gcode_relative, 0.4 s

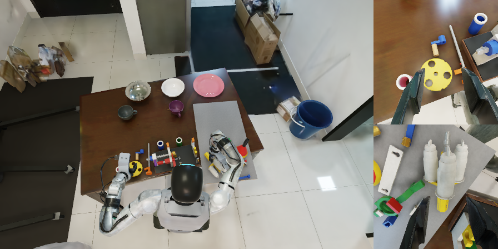R 275 -150 115, -13 -8 -99, -56 83 0, 50. L 205 298 150, 78 -5 -62, -6 -100 1, 49. Camera -181 -16 1235, 51 3 -86, 7 -100 0

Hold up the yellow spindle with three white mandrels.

T1 G91 G1 X-1.7 Y-2.0 Z-13.5 A-0.5 B-0.1 C0.4 S49.8
T2 G91 G1 X0.0 Y0.0 Z0.0 A0.0 B0.0 C0.0 S49.8
